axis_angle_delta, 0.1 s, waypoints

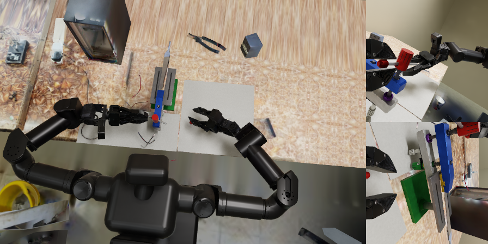R 409 -144 100, 36 79 -50, 92 -39 5, 39. L 338 72 203, 13 -97 -19, -48 11 -87, 16. Camera -20 -146 1445, 28 3 -96, 13 -99 0

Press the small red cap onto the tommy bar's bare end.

right position: -0.5 -0.2 -0.7; rotation: 0.15 0.43 -0.89 1.3; gripper: 4.0
left position: 0.1 0.0 0.0; rotation: 0.54 0.06 -0.84 0.4; gripper: 0.0
